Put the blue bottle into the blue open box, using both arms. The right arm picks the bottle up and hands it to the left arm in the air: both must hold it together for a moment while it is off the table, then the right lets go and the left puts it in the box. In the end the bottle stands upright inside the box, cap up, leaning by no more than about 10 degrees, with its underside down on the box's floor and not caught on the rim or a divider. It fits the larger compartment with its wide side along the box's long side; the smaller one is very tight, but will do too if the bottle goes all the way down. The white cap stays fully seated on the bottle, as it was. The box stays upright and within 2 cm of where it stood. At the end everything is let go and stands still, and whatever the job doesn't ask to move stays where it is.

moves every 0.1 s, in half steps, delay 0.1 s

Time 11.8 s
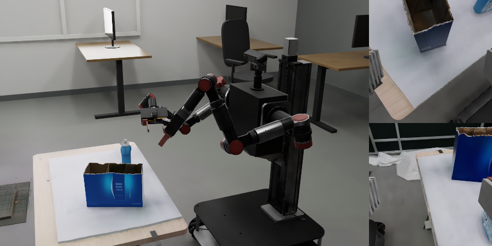C520 R460682722515528405401500484071e495712806 L474660630446583515527500596071e546660620 E500526

B516492500
B516491500
B516491500
B517491500
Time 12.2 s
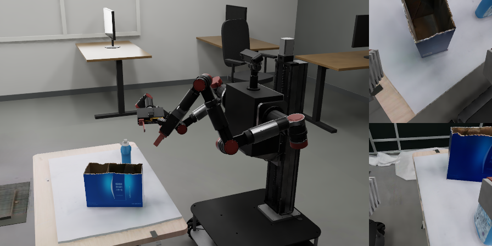C520 R455682722515528405401500484071e490712807 L470660630446583515527500596071e541660620 E500526

B517491500
B517491500
B517491500
B516491500
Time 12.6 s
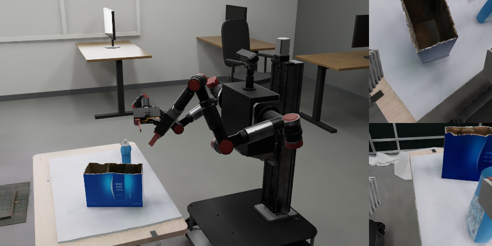C520 R450682723515528405401500484071e485712807 L465660630446583515527500596071e536660620 E500526

B516491500
B516492500
B516492500
B517492500
